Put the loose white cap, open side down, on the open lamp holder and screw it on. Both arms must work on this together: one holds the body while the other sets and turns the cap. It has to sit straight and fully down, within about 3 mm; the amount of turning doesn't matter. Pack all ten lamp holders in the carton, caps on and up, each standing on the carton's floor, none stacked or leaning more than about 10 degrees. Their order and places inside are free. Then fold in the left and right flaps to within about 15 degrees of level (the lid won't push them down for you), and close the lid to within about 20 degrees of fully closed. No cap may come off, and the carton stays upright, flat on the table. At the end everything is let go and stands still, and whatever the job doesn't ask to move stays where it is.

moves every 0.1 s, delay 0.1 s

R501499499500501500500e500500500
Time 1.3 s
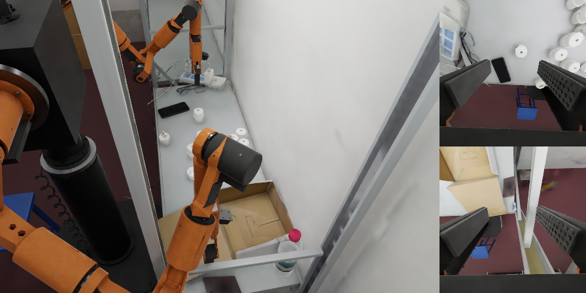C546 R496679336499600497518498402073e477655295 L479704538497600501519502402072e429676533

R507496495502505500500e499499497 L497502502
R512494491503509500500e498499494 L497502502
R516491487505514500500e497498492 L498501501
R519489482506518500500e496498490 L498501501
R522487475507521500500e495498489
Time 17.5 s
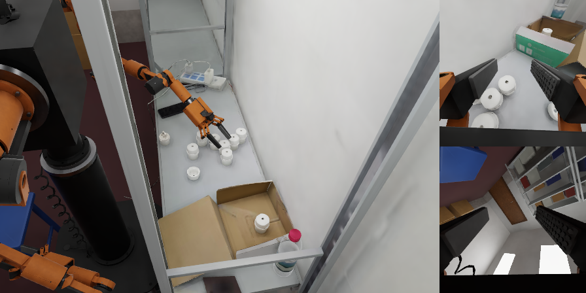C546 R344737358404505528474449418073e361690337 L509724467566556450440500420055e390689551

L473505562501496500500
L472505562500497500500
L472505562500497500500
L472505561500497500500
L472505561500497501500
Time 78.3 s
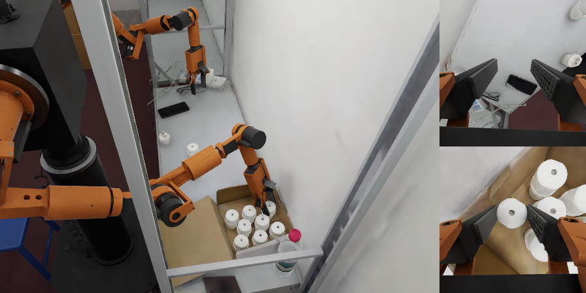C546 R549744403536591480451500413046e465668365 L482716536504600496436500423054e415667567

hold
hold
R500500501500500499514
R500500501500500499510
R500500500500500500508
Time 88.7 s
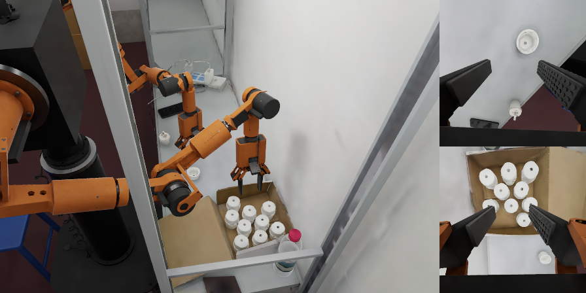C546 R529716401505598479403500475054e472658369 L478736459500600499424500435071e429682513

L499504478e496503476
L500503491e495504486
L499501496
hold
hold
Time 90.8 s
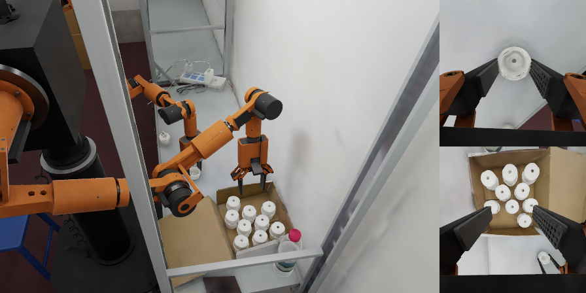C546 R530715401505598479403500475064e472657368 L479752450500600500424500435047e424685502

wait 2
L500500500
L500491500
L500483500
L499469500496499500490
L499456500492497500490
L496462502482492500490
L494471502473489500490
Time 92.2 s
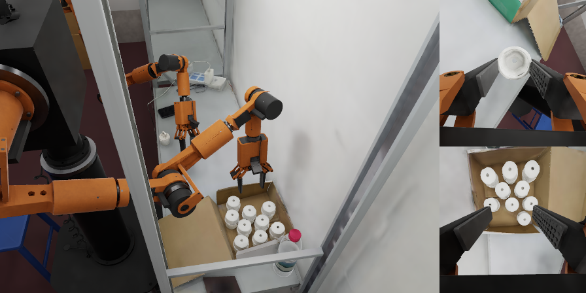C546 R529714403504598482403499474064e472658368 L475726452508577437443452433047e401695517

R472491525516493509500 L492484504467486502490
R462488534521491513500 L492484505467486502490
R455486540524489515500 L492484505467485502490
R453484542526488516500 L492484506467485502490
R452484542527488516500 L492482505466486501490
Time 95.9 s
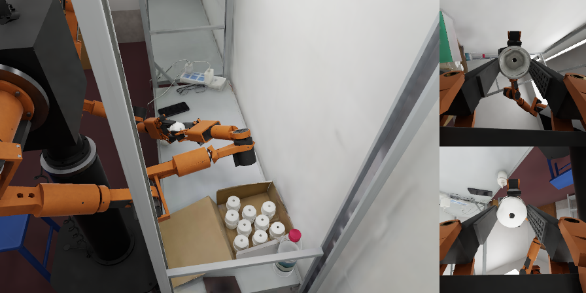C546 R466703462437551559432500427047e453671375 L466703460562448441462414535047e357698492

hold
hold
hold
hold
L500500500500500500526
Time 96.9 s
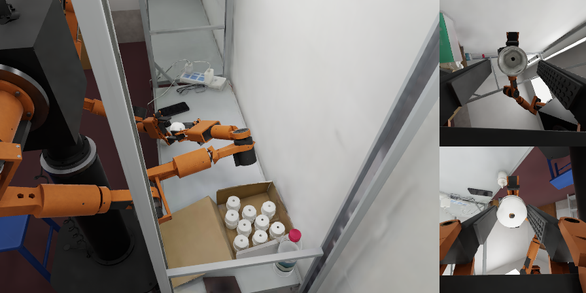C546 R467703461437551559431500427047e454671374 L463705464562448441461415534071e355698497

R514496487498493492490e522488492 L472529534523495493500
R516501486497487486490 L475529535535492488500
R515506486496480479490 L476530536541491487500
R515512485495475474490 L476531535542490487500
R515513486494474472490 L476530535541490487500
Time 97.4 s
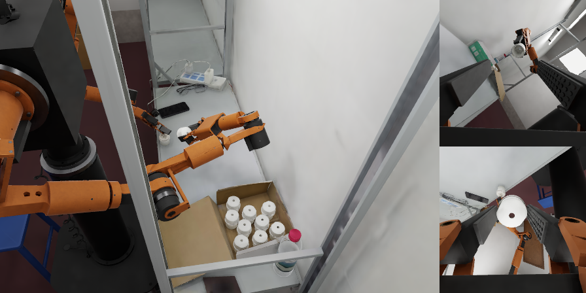C546 R474704455440568542452512413047e464664373 L449720481563474427443420480071e344696510

R515513486494474472490 L476530535541490488500
R515513486494474472490 L476530535541490488500
R516513486494474472490 L476529535541490488500e476488475
R516513486494472472490 L479525530535491489500e483490472
R515514486495471472490 L483520525529493491500
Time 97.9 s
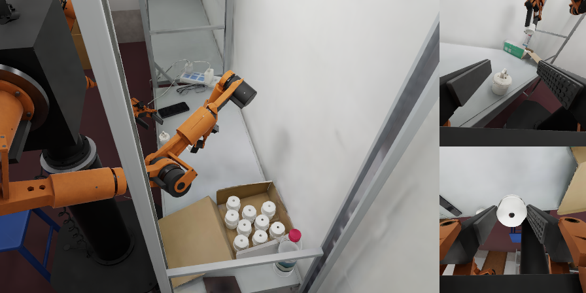C546 R482711447472595510507513401047e466658377 L438735500575511435439475425071e329690505

R515514486498465478490 L489514517518495495500
R515515485498459484490 L493508510511497497500
R514513486500456492490 L497504504505499499500
R512512487500454498490e506504486 L499501501
R513511487500454500490e505503488
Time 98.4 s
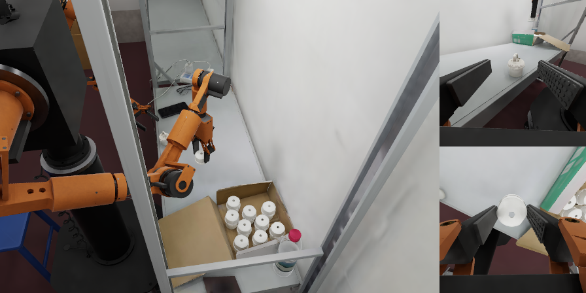C546 R489718439500600500576500435047e468662371 L433741506580520444443500418071e325688499

R512511489500454500490
R512511489500457500490
R511510489500461500490 Le494498505
R508507492500473500490e500503495 Le494497506
R505504495500484500490e495506500
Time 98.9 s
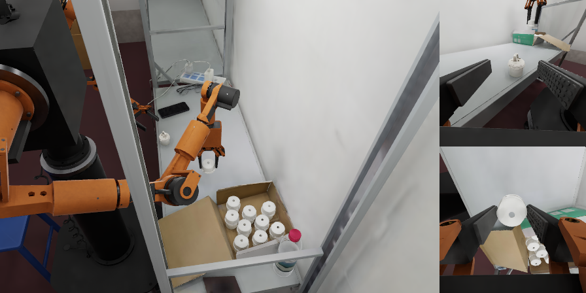C546 R495724434500600500600500509047e472662364 L433741506580521444443500418071e325688500

R501502499500493500490
hold
hold
hold
L504506497
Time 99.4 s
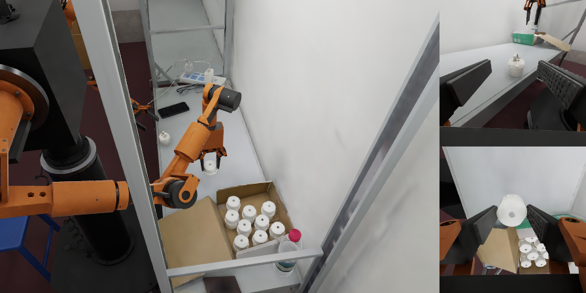C546 R496724433500600501598500519047e471663364 L433741506580521444443500418071e325688500

L507512493
L514521487
L520527482
L522520482
L522512483
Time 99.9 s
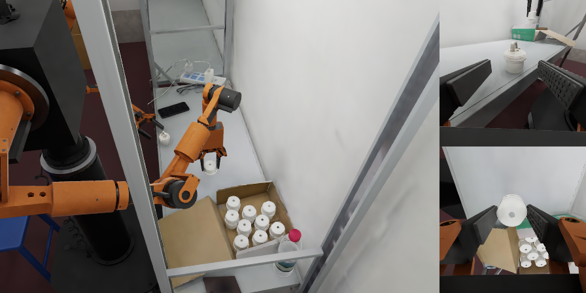C546 R496724433500600501598500519047e471663364 L439750500580521444443500418071e330690499

L518506487
L514503491e503502502
L508502495e498500505
L502501499
hold
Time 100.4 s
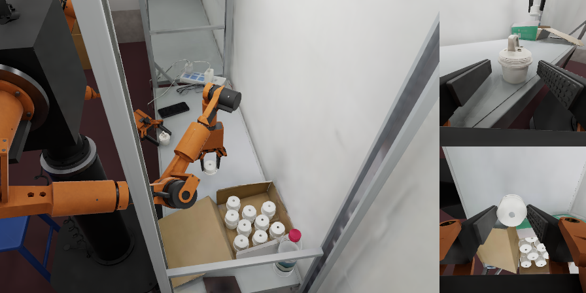C546 R496724433500600501598500519047e471663364 L447752495580520444443500418071e334692498

hold
hold
L500501498500500500460
L501501497500500500460
L501500498500500500465
L501500499500500500485
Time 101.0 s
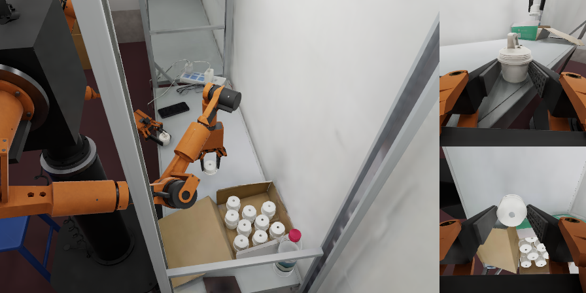C546 R496724433500600501598500519047e471663364 L447753495581520444443500418041e334692498

L501492499500500500489
L501485498500500500489
L509485487500503499489e495499505
L518489476500507500490e502503509
L528494462500511500490
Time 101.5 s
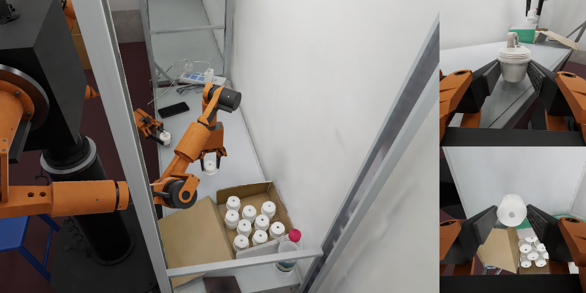C546 R496724433500600501598500519047e471663364 L450748490579520442440500420040e334692498

L535498452501513499490
L539499449500514499490
L540500448500514500490
L541499448501514500490
L541499447500515499490e553510514
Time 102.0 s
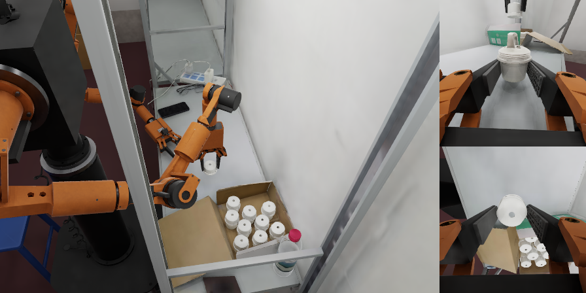C546 R496724433500600501598500519047e471663364 L468747465562521424423500436040e351698501

L539499450500514499490e556507515
L537499454501513499490
L529505463500510499490
L522510474500507500490
L512513487500504500490
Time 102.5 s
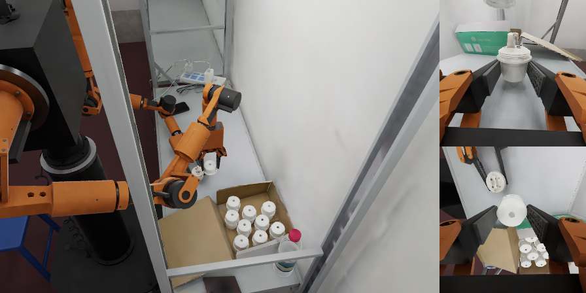C546 R496724433500600501598500519047e471663364 L485749441544520413411501455040e378700505

L505513496e515499510
L502507499e505500509
L500502500
hold
hold
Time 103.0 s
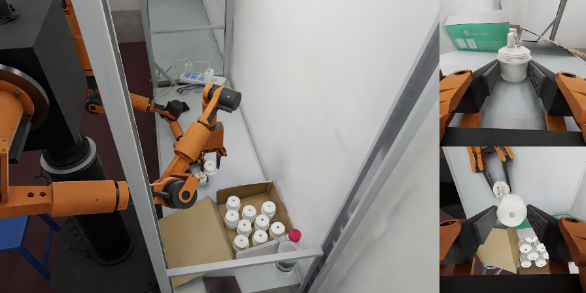C546 R496724433500600501598500519047e471663364 L488752439542520411410501457040e385700508

R495506503
R490511507
R482521513
R476529518
R481530513e477515512
R490528507e481513508
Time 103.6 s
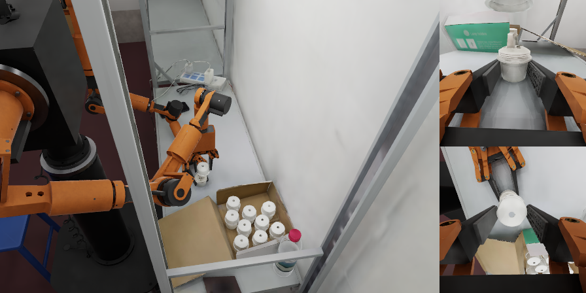C546 R489734439500600500598500519047e466667367 L488752439542520411410501457040e385700508

R496522503
R498516501
R499508500
R500502500
hold
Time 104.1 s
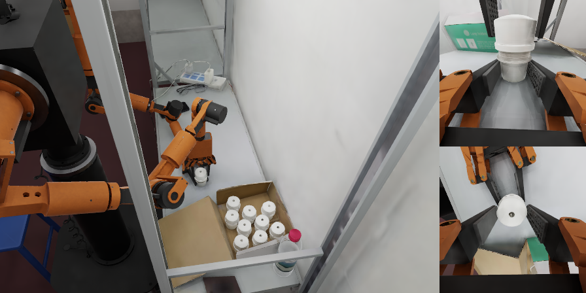C546 R487742440500600500598500519047e461671369 L488752439542520411410501457040e385700508

hold
R500501500
R500503500
R500504500
R500503500
R500503500
R500503501
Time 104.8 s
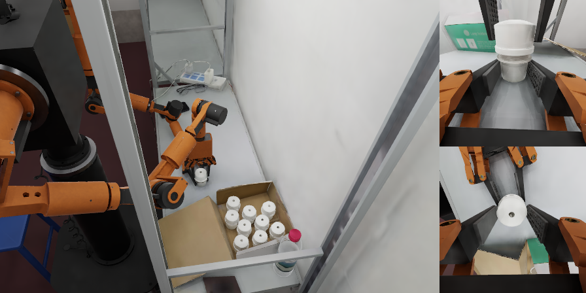C546 R487743440500600501598500519047e460671369 L488752439542520411410501457040e385700508

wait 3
R500501500
hold
R500501499500507500490
R500501500500514500490
R500501500500524500490
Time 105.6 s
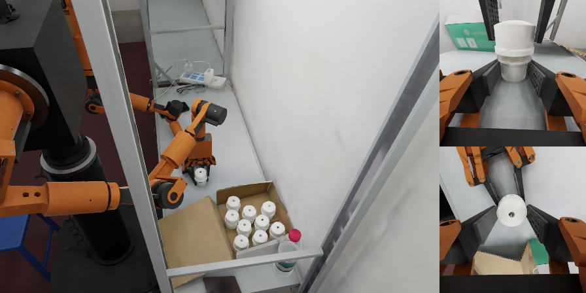C546 R487744441500600501599500512047e460672369 L488753439542520412410501457040e385700508

R500501500500531500490
R500502500500532500490
R500501500500532500490
R500501500500533500490
R500501501500533500490
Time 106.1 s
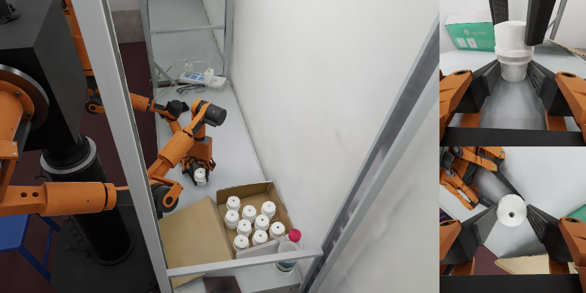C546 R487744441500600501590501456047e456673371 L488753439542520412410501457040e385700508

R500501500500532500490
R500501500500532500490
R499502500500532500490
R500502500500531500490
R500502500500532500490
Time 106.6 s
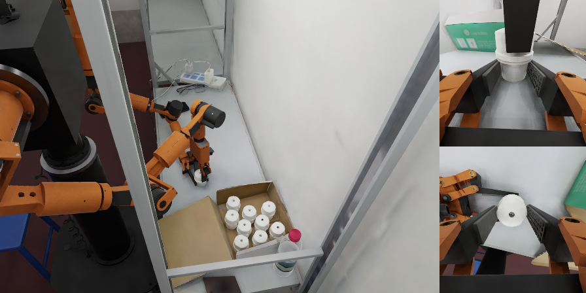C546 R487745441500600500546500411047e451675374 L488753439542520412410501457040e385700508

R499502500500532500490
R500502500500532500490
R500501500500532500490e498500502
R499501500500532500490e499500501
R500501499500532500490
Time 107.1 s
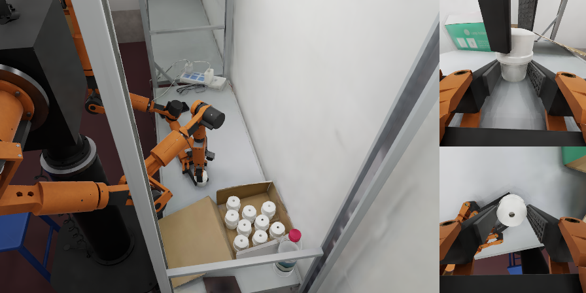C546 R487745441500600501486501401047e447676376 L488753439542520412410501457040e385700508

R500501500500532500490
R500502500500532500490
R500502500500533500490
R500501500500533500490e499499502
R500501500500533500490e501499500
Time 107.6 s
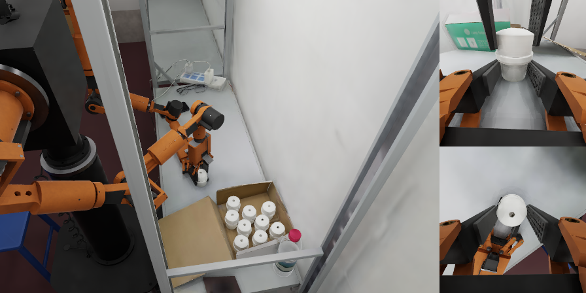C546 R487745441500600501431501428047e444676378 L488753439542520412410500457040e385700508

R500500500500500500490
R500500500500500500490
R501500499500506500490
R500499499
hold
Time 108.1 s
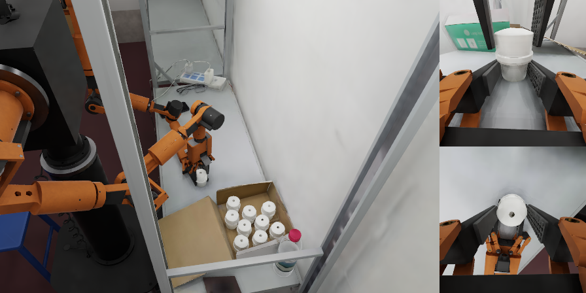C546 R487745441499600501420500439047e445676377 L488753439542520412410502457040e385700508

hold
hold
R500497500
R500494500
R500493500
R500494500
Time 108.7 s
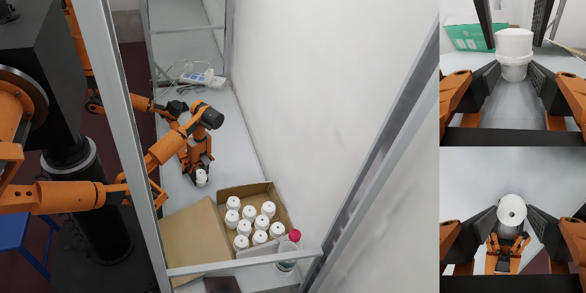C546 R487745441499600501420500440047e445676377 L487752438542519411409501458040e385700508

R500496500e508499495
Re508499495
L500502502
L500502502
L500502501
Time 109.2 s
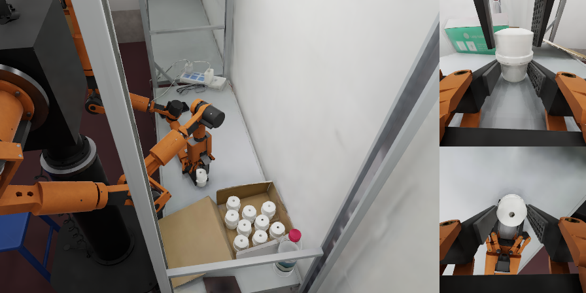C546 R487744440500600501420500440047e447676376 L488751438542519411409502458040e385700507

L500502501
L500502501
L500502501
L500502501500500501518
L500502501500500501518
L499504502501499500514
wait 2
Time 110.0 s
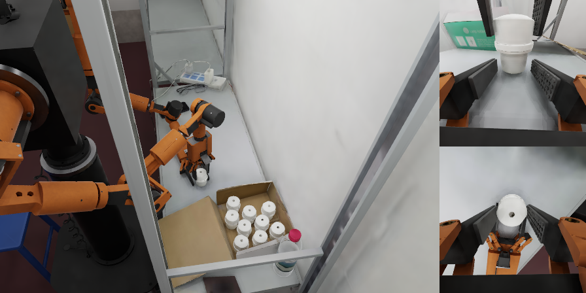C546 R487743440500600500420500440047e447676376 L487753439542520412410500457055e385700508

hold
hold
R500491500
R500483499
R510466494500503500490 L497498507
R519453488500505500490 L493496515
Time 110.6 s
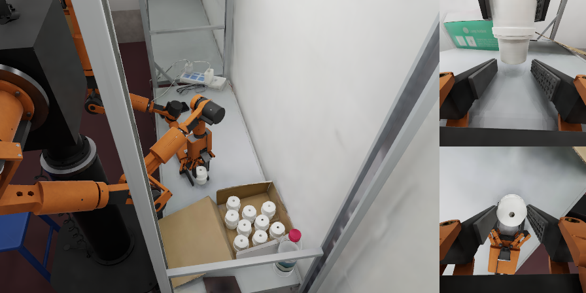C546 R488737440500600500420500441047e449674376 L487753439542520412410501457055e384700508

R534452479500509499490e533481491 L489495516503502494500e487502517
R544457472500513499490e537478487 L487494514506504489500e485501517
R551465466500514500490 L490494496513508479500
R553472466500515500490 L494494479518510470500
R555483464499516500490 L494493469520512464500
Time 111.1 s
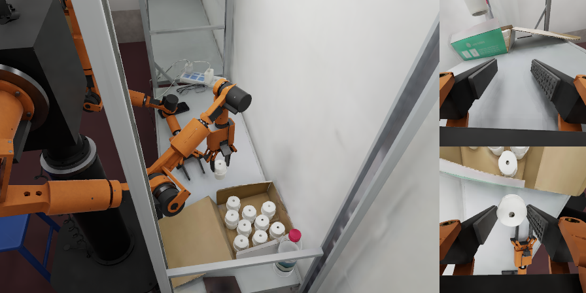C546 R508716427500600501409500458047e464665371 L482750443540523411410529467055e378700512

R556491464499515500490 L494493466522514461500
R547497469500513499490 L494492465523514460500
R538498474500511499490 L495492465523514460500
R522505485500506500490 L495494469520512465500
R511509494 L495494473518510469500e495501511
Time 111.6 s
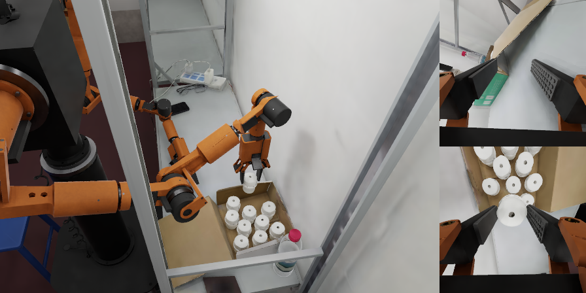C546 R531714411500600499402500480047e475656364 L480746425538531413454588511055e374701507

R503506499 L496496481513507478500e499501520
R501502499e496502505 L497498490508505487500
Re496501505 L499500496503502494500
Le502500506
Le502500506
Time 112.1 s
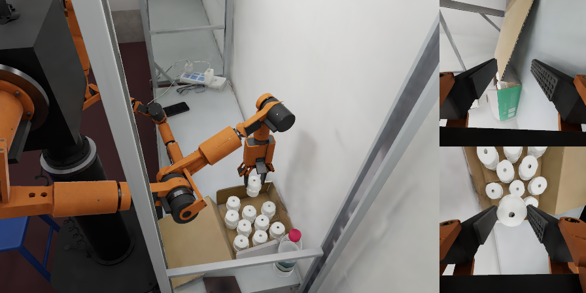C546 R533716409500600499402500481047e475656365 L478744418540533414484594529055e373701511

hold
hold
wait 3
R503507500
R505514501
R504528500
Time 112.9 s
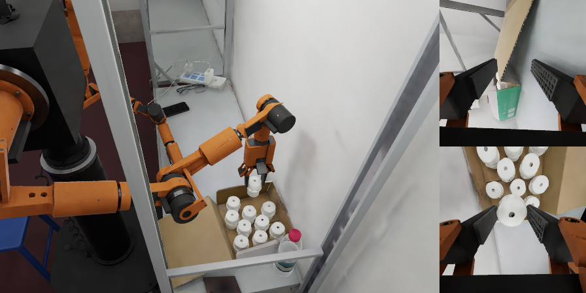C546 R533717410500600500402500481047e475656365 L478744418539533414484594529055e373701512

R502539500
R498542503
R496539507
R496531507
R498525504
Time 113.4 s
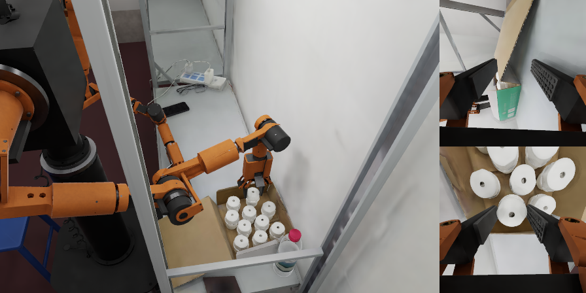C546 R533736412500600500402500481047e472659365 L478744418539533414484594529055e373701512

R499519501
R500514500
R500507500
hold
hold
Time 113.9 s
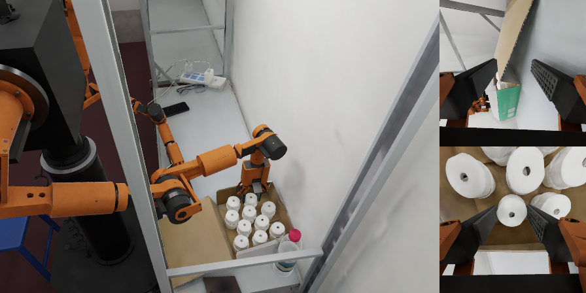C546 R533744413499600500402499481047e471660366 L478744418539533414484594529055e373701512

hold
R500500500500501500514
R500500500500501500509
R501500500500500500507
hold
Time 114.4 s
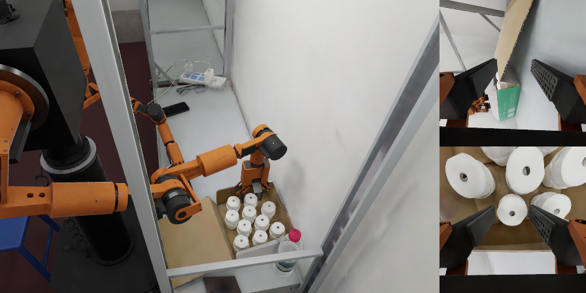C546 R533744413499600500402499482055e471660366 L478744418539533414484594529055e373701512

hold
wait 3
R500491500
R500483500
R499469500
R499458501
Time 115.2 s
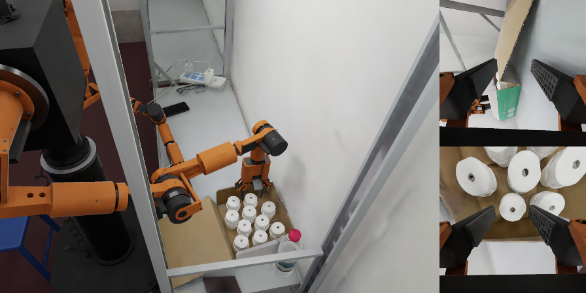C546 R533739413500600500402500481055e471660367 L478744418539533414484594529055e373701512

R489467506497499499500
R479479511494498499500
R467492519491496498500
R460499523490495497500
R466506519492496499500
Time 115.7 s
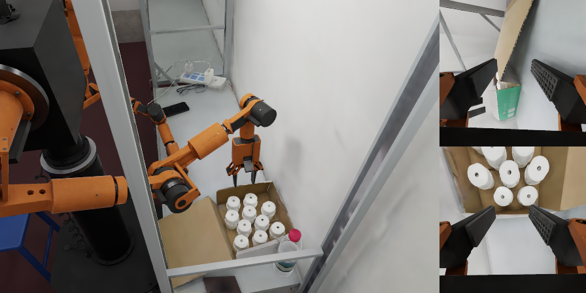C546 R523726418503599490402501478055e468659372 L478744418539533414484594529055e373701512

R478508511494498499500
R492514497497499499500
R501519488
R505518481
R506513480
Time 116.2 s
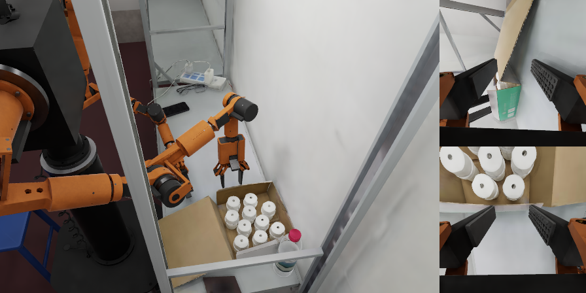C546 R516733419504599484403500475055e463663376 L478744418539533414484594529055e373701512

R505511485
R503511492
R501506497
hold
hold
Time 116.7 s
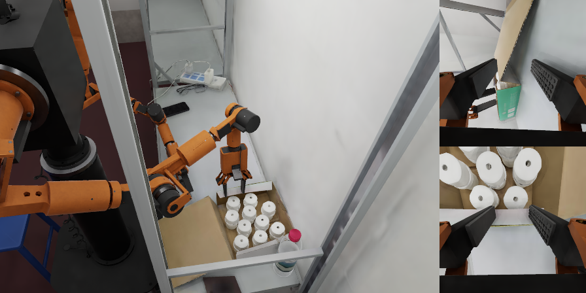C546 R518737414505598483403500475055e463666372 L478744418539533414484594529055e373701512

hold
R500493500
R500485500
R504481490496499499500
R508480481492497498500
R515483465485495495500
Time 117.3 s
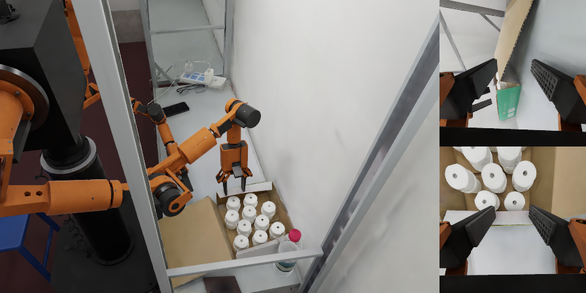C546 R518731412505598480404500473055e464665371 L478744418539533414484594529055e373701512

R521487451480494493500
R524491443478495493500
R525493440479496493500
R525496439481498493500
R524500438483500493500
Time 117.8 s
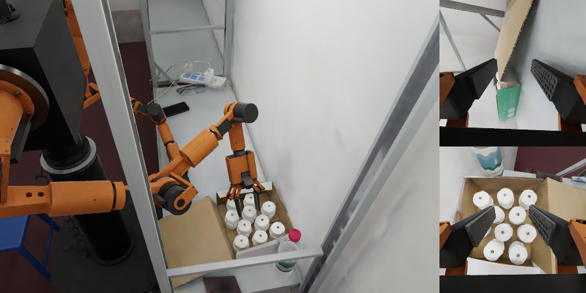C546 R530726385520583448406500465055e467665367 L478744418539533414484594529055e373701512

R520501447486500495500
R517501456489500496500e498509488
R511507473493500497500e494507497
R505515486496501499500
R500518500
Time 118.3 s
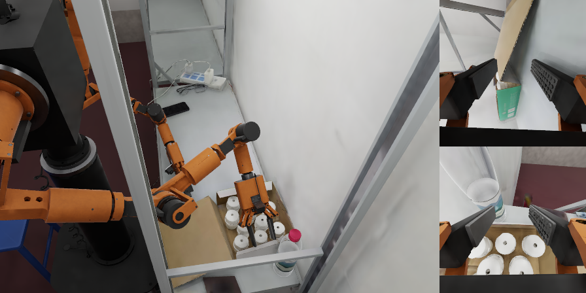C546 R538728362525569432406500465055e467669360 L478744418539533414484594529055e373701512

R497518509
R497515509
R498511505
R500506503
hold
